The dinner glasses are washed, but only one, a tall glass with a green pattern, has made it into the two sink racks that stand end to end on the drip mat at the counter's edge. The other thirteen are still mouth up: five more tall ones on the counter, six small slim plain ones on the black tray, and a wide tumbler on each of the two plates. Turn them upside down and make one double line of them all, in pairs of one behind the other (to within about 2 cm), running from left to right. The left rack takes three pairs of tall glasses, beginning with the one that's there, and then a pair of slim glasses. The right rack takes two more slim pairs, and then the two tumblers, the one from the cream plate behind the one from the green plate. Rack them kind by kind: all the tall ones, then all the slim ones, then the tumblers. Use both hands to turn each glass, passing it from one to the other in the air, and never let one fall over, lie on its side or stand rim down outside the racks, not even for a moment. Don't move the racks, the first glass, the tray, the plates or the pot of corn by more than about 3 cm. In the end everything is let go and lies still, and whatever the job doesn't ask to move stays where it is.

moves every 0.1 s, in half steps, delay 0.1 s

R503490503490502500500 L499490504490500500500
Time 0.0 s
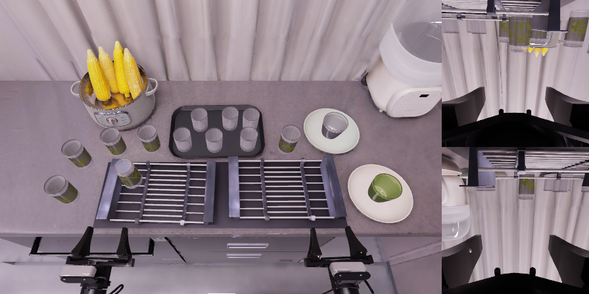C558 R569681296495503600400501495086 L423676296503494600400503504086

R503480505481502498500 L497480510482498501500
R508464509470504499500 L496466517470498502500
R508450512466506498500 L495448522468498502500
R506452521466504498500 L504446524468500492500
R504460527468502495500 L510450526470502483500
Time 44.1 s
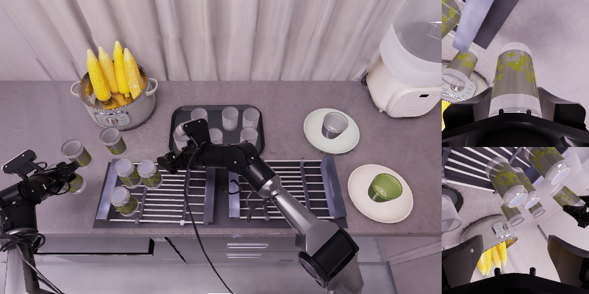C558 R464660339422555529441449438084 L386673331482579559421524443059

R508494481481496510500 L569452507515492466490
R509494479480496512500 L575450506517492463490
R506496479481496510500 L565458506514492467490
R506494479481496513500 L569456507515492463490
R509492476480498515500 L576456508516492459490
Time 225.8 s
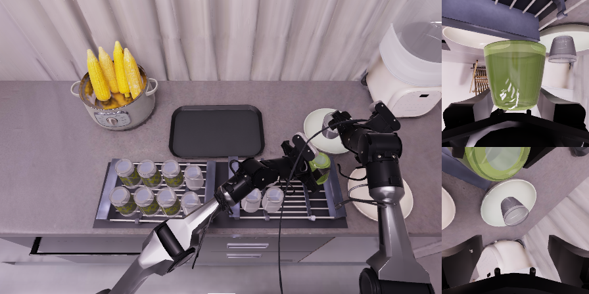C558 R583658356516575564433461563085 L570674341585539534461505592059

R531470528508488455500 L502458535522488482490
R530468530508486452500 L501464540522488482490
R527470524509490461500 L499450533518490481490
R529468528509488454500 L496460530517490483490
R529462534508486445500 L495466532515488481490
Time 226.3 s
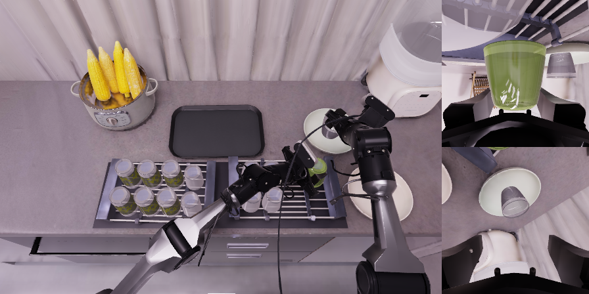C558 R585657359523573565423472558085 L572687344584541535461501592059

R527462530508486452500 L492444532518488478490
R525462526508488458500 L492446529514490483490
R524464522509490461500 L491446526511490486490
R525462520510492462500 L491448524510490488490
R523462519509492464500 L492450522509492489490
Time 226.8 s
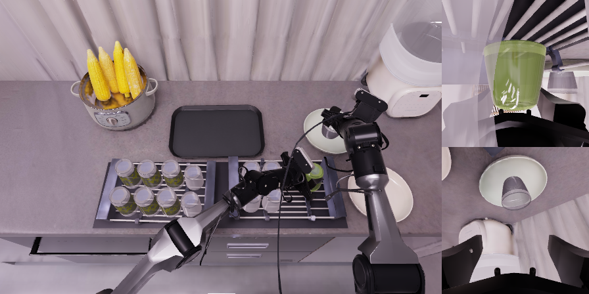C558 R586657363529569566416486552085 L572694345584541535461501592059

R521462515509492466500 L492458522508492491490
R520462514510494469500 L494464521506492492490
R521462512511494470500 L493468518505494494490
R521462512511494470500 L493474518503494493490
R521462509510496472500 L491476518504494495490
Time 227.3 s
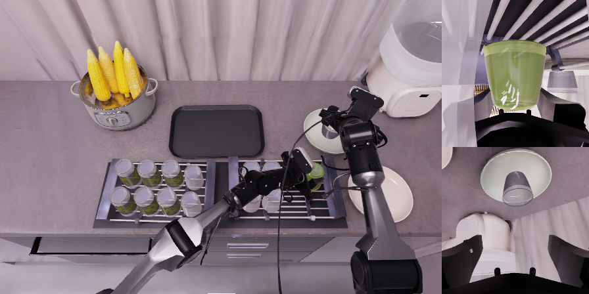C558 R587656365531567567413492549085 L573695345585540535462500592059

R519464508510496475500 L492480517504494495490
R518464507510496478500 L492486517502492494490
R519464505510498478500 L493490515502492494490
R519464505510498478500 L492488517502492494490
R519468502508498481500 L490488515501494496490
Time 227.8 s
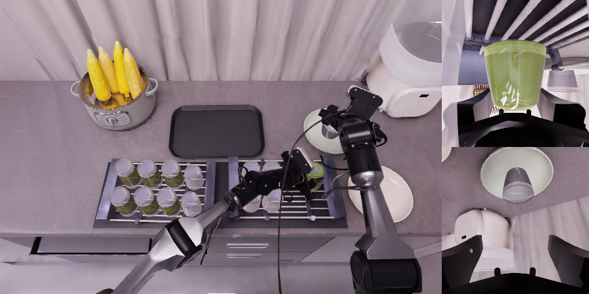C558 R587655366533565568412495547085 L573695346585538536461500592059

R518474499507500485500 L490488512501494498490
R515482497504500488500 L490488512501494498490
R511488496503500493500 L490488512500494497490
R505494497 L489488514501494498490
L491490511501494498490
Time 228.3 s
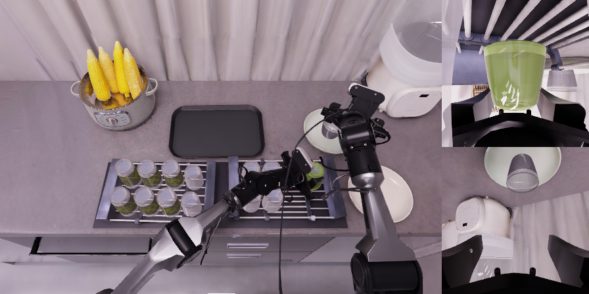C558 R589652367537560571411499546085 L573695346585538536461500592059

L494490508
L495490506
L496490505
L497490503
L499490502
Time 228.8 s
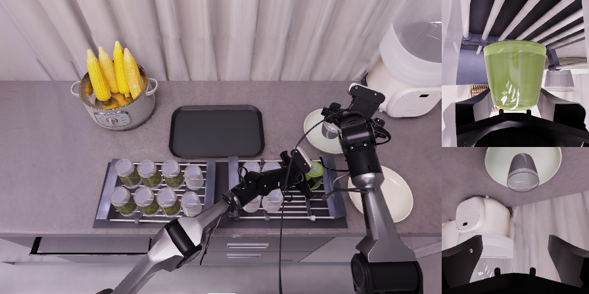C558 R589652367537560571411499547085 L572695346584538537460500591059

L499492502
L499492502
L500492500501500498517
L502492501501500498517
L502492501501500498513
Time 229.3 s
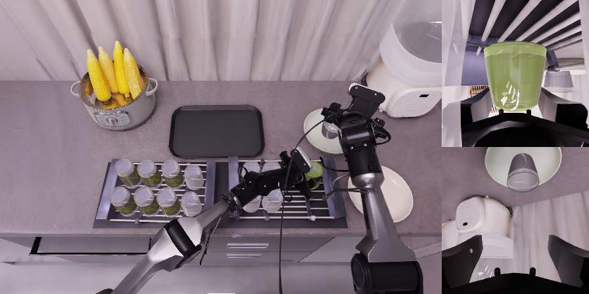C558 R589652367537560571411499547085 L572696347584539537459500591073

L502484501
L502480501
L502482501
L503484500
R500508503 L501478498
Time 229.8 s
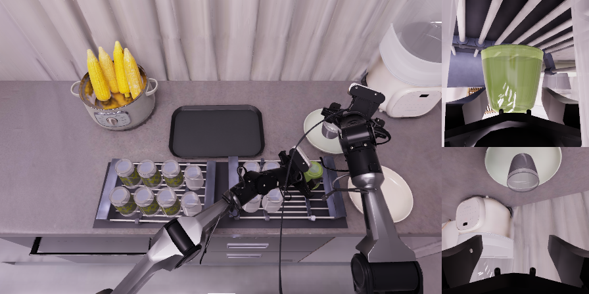C558 R589652367537560571411499547085 L571695348584539538459501591075

R501516506 L501470498
R500526510498502499500 L500454497
R499530514 L498438499
R498536519 L486436499491496495500
R495546522 L470440502482492493500
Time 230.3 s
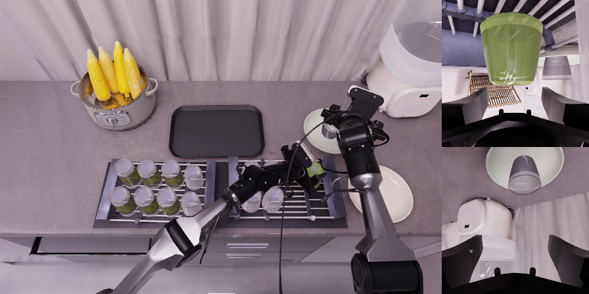C558 R590655367538560570412499548085 L571685347585538538459500591075

R493554525 L455442505475488490500
R493556525 L442436507470486486500
R494554523 L432436507465484482500
R492554522 L429440505462484480500
R495540516 L452462502471488485500
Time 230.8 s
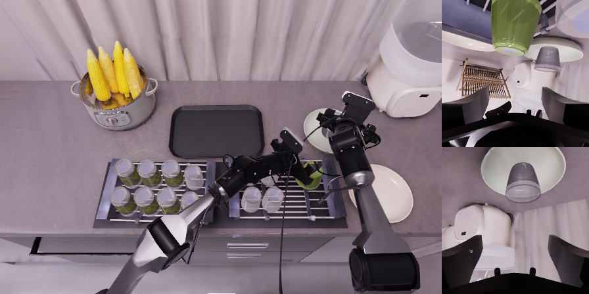C558 R590664370538560570412499548085 L560672348584539538452520585075

R495540516 L450468501471488485511
R495542516 L444472496469486485511
R494536513 L451480497472488487506
R496540512 L446474497470486483500
R496544512 L437474498468484482500
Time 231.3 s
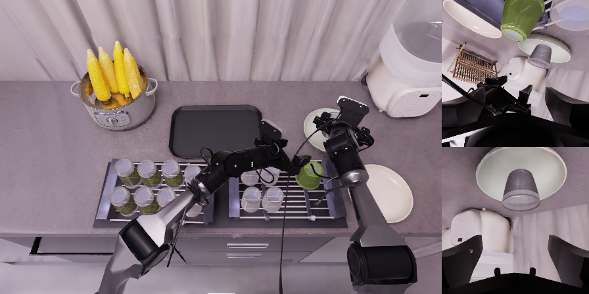C558 R590670372538560570412499548085 L550664347584538538448537577085

R496538512 L447486498470486486500
R496542512 L443484497470486483500
R498544512 L434486496465486482500
R498540509 L445496492469488485500
R498542509 L442494492467488484500
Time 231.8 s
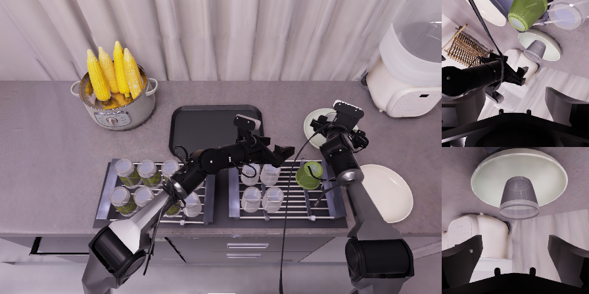C558 R589677375538560571412499548085 L535654345584534541446557562085

R501542508 L438498488464486481500
R499538507 L448506488467488484500
R502540507 L444506486465490482500
R503540505 L445510489465490482500
R505538504 L448514488465490482500
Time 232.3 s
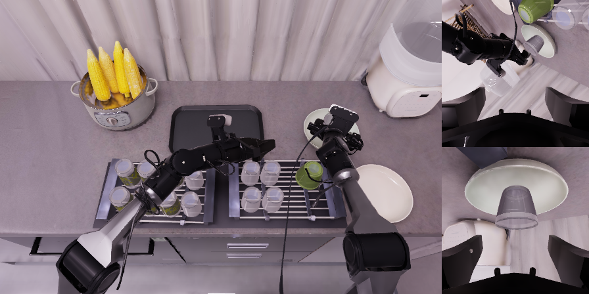C558 R589683376537559571412499547085 L522647343584530545449572547085

R504528501 L471522492472496490500
R506524499 L479528491475498493500
R508522499 L486534489475500493500
R510524498 L486536489475500493500
R510524498 L488534493477500494500
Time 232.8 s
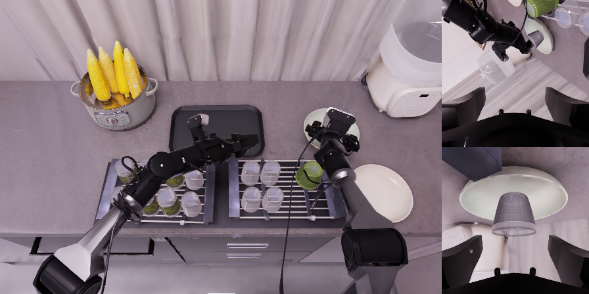C558 R589687378536559572411498546085 L513643341583527549453580537085

R511520496 L492536494478502495500
R509518495 L497538495478504495500
R509518495 L499540494478504495500
R509518495496504499500 L501542493480504496500
R511518496496504499500 L499542494480504496500
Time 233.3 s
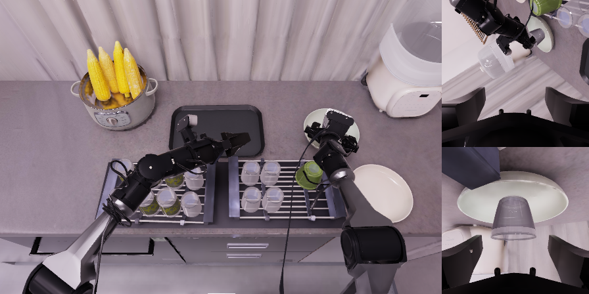C558 R589689378536559572411498546085 L508641340583525550456584532085

R512516494496504499500 L505544497480504499500
R511512493494504498500 L511544499482506501500
R511510493494504498500 L517546498482506501500
R511510493494504498500 L518548499485508503500
R511510493496506499500 L517550501485508503500
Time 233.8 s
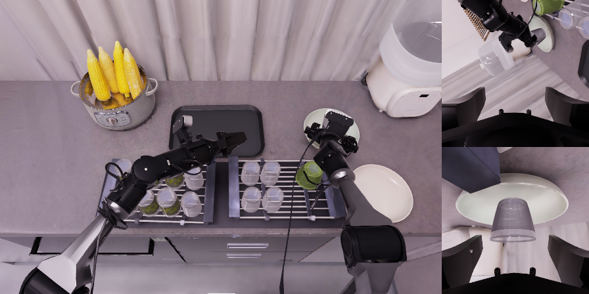C558 R589690378535559572411498545085 L507640340583524551457586529085

R508508493496506499500 L517548501486508504500
R508506493 L514544501487506503500
R505502497 L510536503490504502500
L506520502494502501500
L503506500
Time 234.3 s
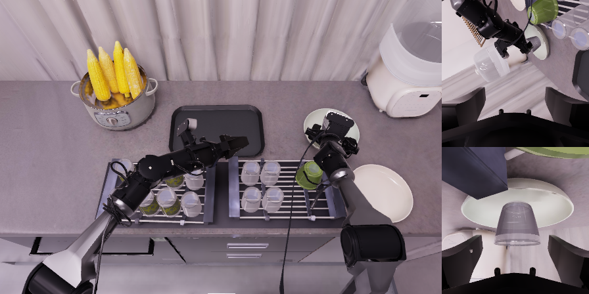C558 R590691377537561570412499547085 L509647339584529546456586525085

hold
R499496502
R499496502
hold
hold
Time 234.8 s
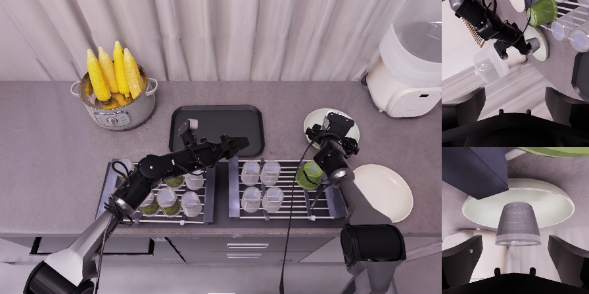C558 R590691377537561570412500547085 L509647339584529546457586525085

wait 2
R510514523
R522530546
R528538554503500500500
R533542555
R530536555
R525528549
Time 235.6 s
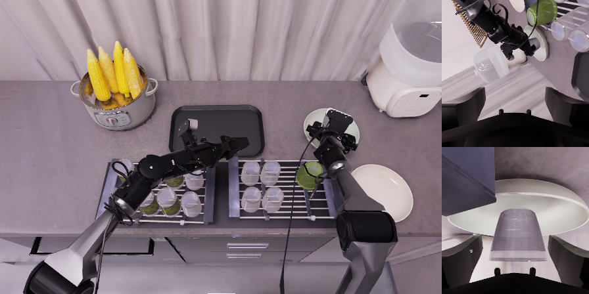C558 R595699385538561569412500548085 L509647339584529546457586525085

R520524539503498500500
R512508523
R506496512 L500498500
R503486505 L502498501
R502482504
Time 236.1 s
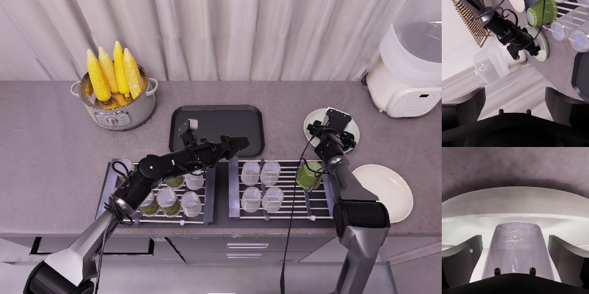C558 R597705391538562569412501548085 L509647339584529546457586525085

R502484504
R502484504 L503498503
R502486501 L502498504
R502488501 L502500504
R500488500502500501491 L502500504
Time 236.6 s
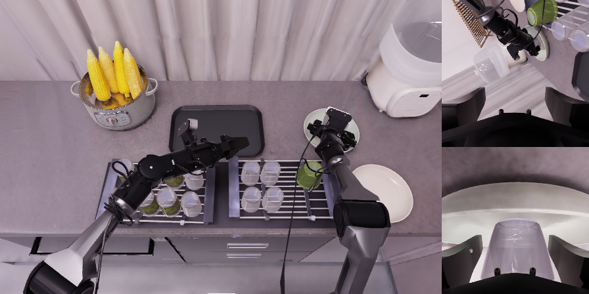C558 R598705391537561570412501547085 L509646340584528546457586526085

R500490500502500501491 L502502504498502499500
R500492500502500501476 L503502505
R498494499502500501480 L503504505
R498498499502500501488 L505504504
R498498499502500501488 L503502503
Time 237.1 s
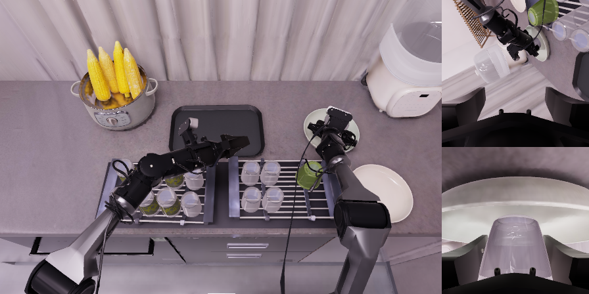C558 R598704391537561570412500547070 L509647340584528546457587525085

R499480502503500500488
R496462505506498499490 L503498503
R496438505506496499490
R496414505506496499490 L503500503
R488414498505500507490
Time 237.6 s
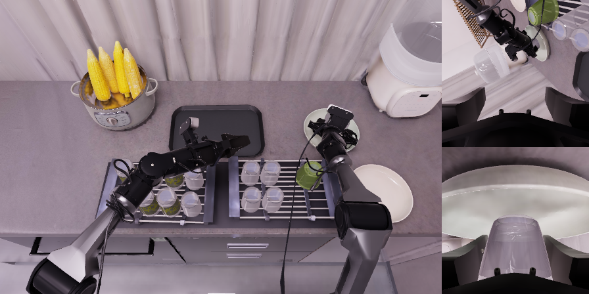C558 R597698392536560571411499546070 L510647341584528546457587525085

R479426491506504515490 L504502501
R465446482505506525490
R452458479505506532490
R442464479507506536490 L504500501
R438468478507506539490 L504498501
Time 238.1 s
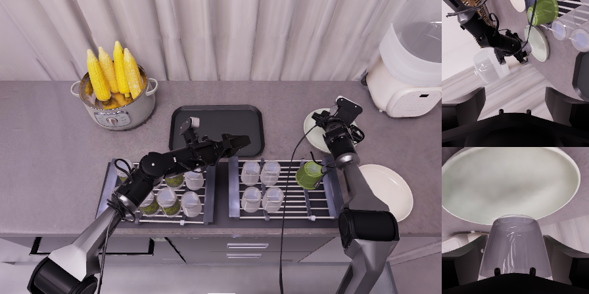C558 R593688387531565569417484553070 L510647341584528545457587525085

R435470478506508543490 L504500501
R432476476506508546490 L504500501
R431482475505508548490 L504500501
R432482473507510549490 L504500501
R432482476505510551490 L504500501
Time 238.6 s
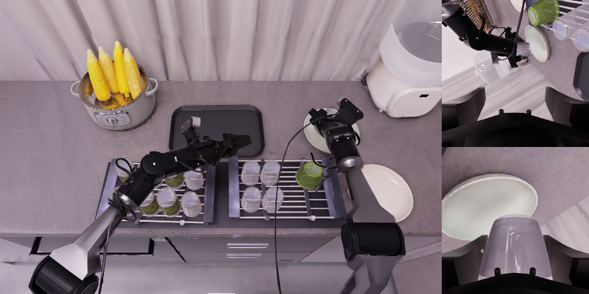C558 R581683380517572568430460560070 L511647341585528545458587525085

R429482476504510552490 L503502503
R431482477504510552490 L505502504
R429484476504510552490 L505500504
R430484479503510554490 L505500504
R430484479503510554490 L503500503
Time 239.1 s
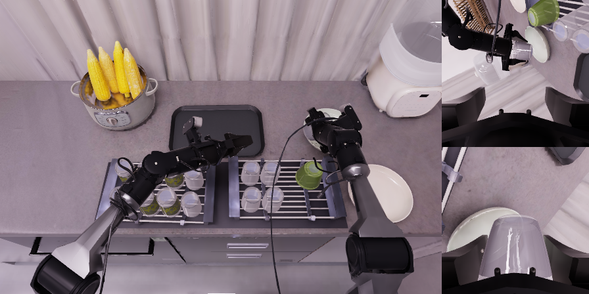C558 R571679373501575566451443565070 L512648341585528545458587525085

R430482479502512555490 L502500504
R430482479502512555490 L502498504
R430480482500512557490 L505498504
R430480482499512558490 L505498504
R430480482499512558490 L505500504
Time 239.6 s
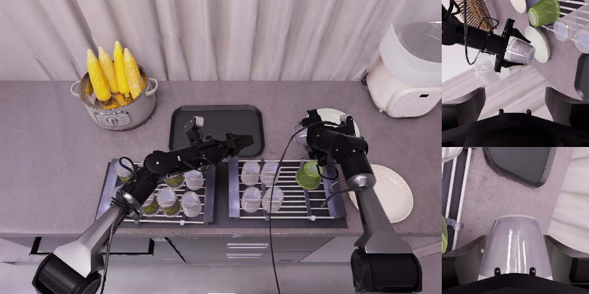C558 R558673366481573566481431570070 L513648342585528544458587526085

R431480483498512560490 L502500504
R431478483496512559490 L502500504
R433476484495514560490 L502500504
R434476483495514560490 L505500504
R433476481494514562490 L505498504
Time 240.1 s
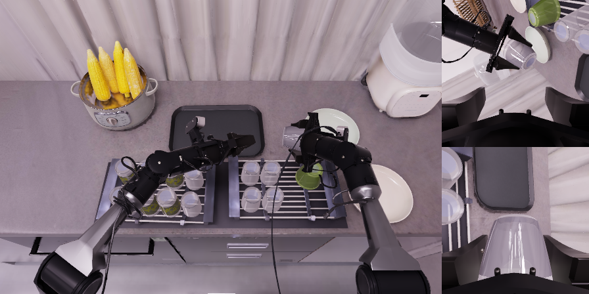C558 R548667359463565567510432572070 L513648342585528544457587526085

R433474484494512562490 L505498504
R436472487492514563490 L503498503
R439470489491514562490 L503500503
R442470489490514564490 L502498504
R444470490489514561490 L502498504
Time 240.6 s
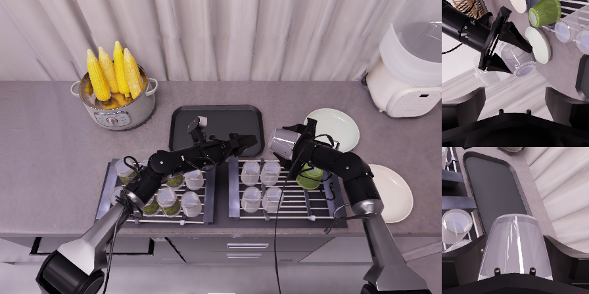C558 R537660352448553567537443573070 L514649342585528544458587526085

R451474494489512555490 L502498504
R457480499488510550490 L502498504
R465486502489508542490 L502498504502496501500
R469490503488508537490
R473494504489506532490
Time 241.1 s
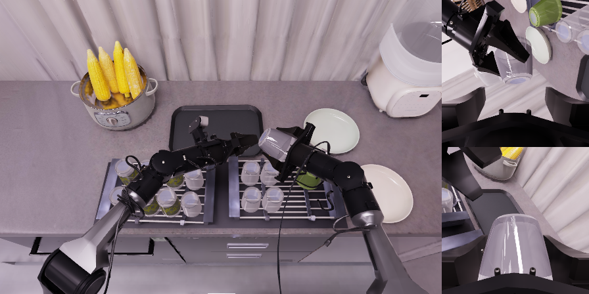C558 R531655348441542569552455572070 L515649343585528545458587525085

R475496505490506531490 L499498502
R477496507489504530490
R475498508489504530490 L499498502
R477498507489504530490
R480502509490504525490
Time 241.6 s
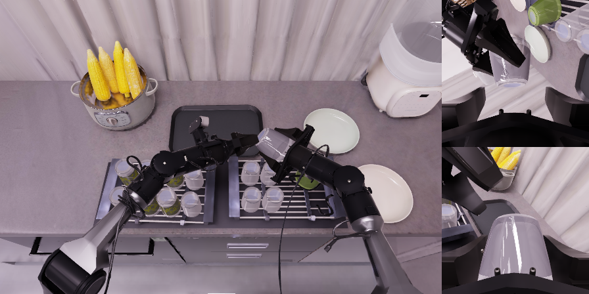C558 R529652347438537570557461572070 L515649343584529546457587525085

R483504512491502521490
R486508514492502517490
R486510514490502515490
R486510514490502515490
R486510514490502515490
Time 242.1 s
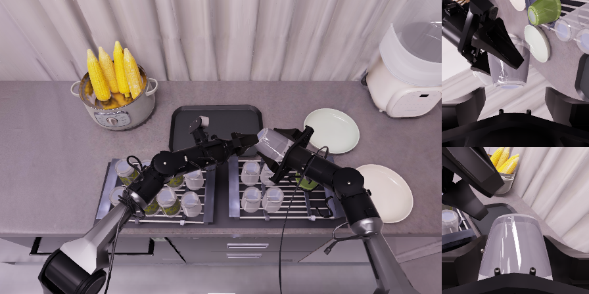C558 R528651346438535570560463571070 L515649343584529546457586525085

R489510514491502514490
R493508512494500511490
R495506509497500507490
R497502503
hold
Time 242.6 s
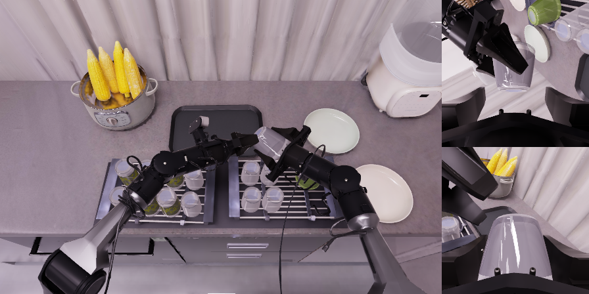C558 R526652348436533569562470572070 L515649343584529546457586525085

hold
hold
L526502516
L553506530501498498500
L562516538
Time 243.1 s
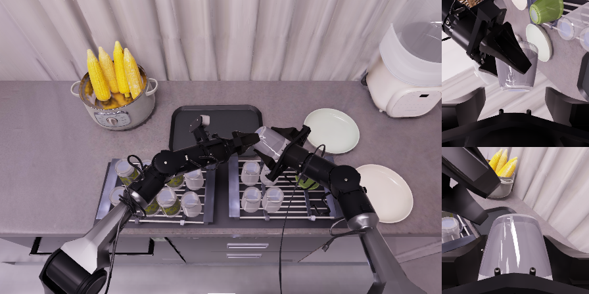C558 R526652348436533569562469572070 L518647344584527546458586527085

L558530537
L543532530
L532526524
L517516517
L507508511
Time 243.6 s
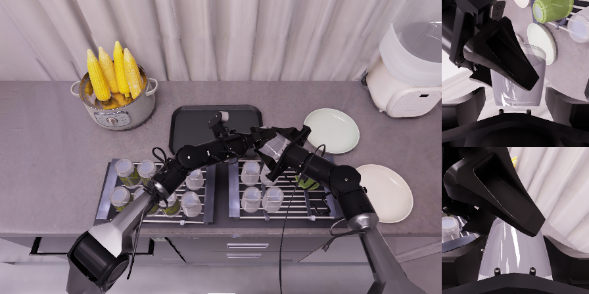C558 R526653348436533569562469572070 L528652349584528546457587525085

L501502506
L499498504
L499500504500500500492
L497500503500500500492
L499502502499500502495
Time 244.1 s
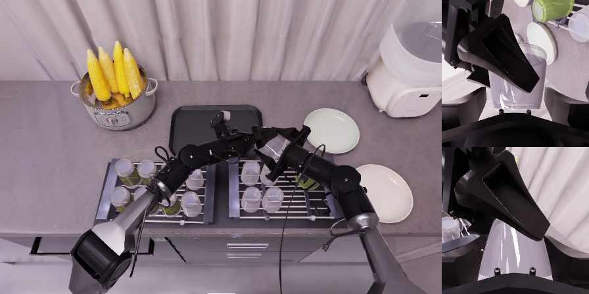C558 R526653348436533569562469572070 L528652350584528546457587525079

hold
hold
hold
L498502499500502500472
L500502500500502500472
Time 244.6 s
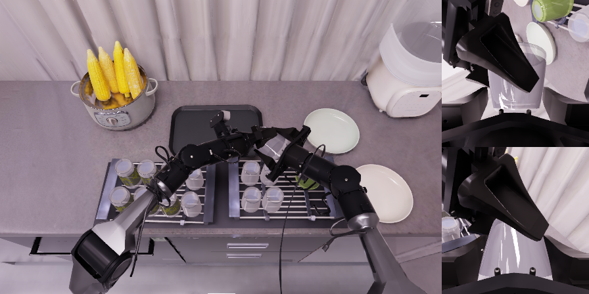C558 R526653348436533569562469572070 L528652350584529546457587525066

L499502502500500500484
L498498499501500498488
L500498500500500500488
L500498500500500500488
R500508500497500497517
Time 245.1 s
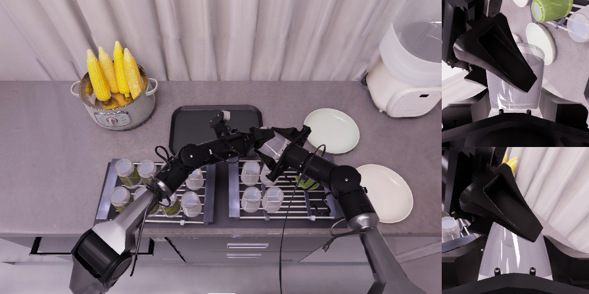C558 R526652348436533569562469572070 L528653350584529546457587525063

R500516500495500496517
R501514498495498496512 L498488499503500497490
R501512498 L496472499505498494490
R513506487 L494472501505498494490
R525502476 L494474501502496494490
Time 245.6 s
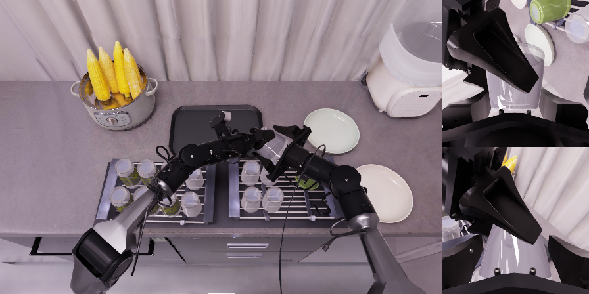C558 R527653348436534569562470572085 L528654350584529546457586526063

R543492460497502497500 L489472501504496498490
R554490446 L485468503506496499490
R545496454 L485466503508496499490
R540500463502498488500 L496458505511498499490
R539502467506498479500 L507452503516498500490
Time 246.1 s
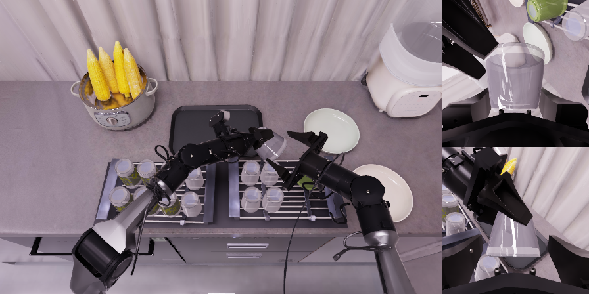C558 R535648339436534569562468572085 L527653351583530547455585526063

R546502475512498469500 L522452505520500501490
R545504482517498460500 L533462504520502501490
R543506491518498455500 L540470504520504504490
R545502498522498454500 L540474504520504504490
R547498502523498452500 L538474500522504505490
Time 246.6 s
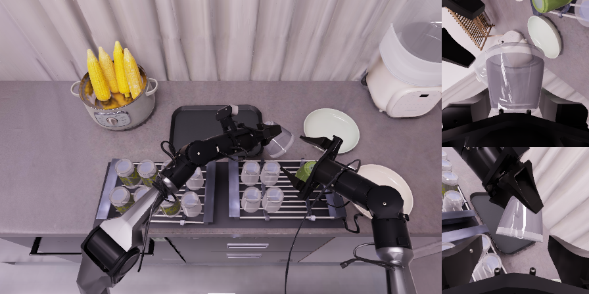C558 R543646334443539572549446568085 L533649353584528547453580538063

R549498506523498452500 L538472497523504503490
R549496509523498452500 L535470495523504503490
R551496510523500452500 L533470494523504503490
R551494510523500452500 L533470491525502505490
R551492510522500451500 L532470490526502506490
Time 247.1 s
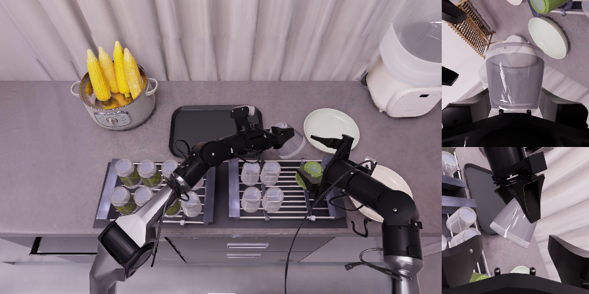C558 R551644333453543577527424559085 L541651352585528544451572549063

R552490512522500451500 L531468487525502507490
R552488512520500450500 L528466484523504506490
R552486512522500448500 L527466483522504505490
R554486510520502447500 L528466481523504503490
R552484512520502447500 L529464480523502503490
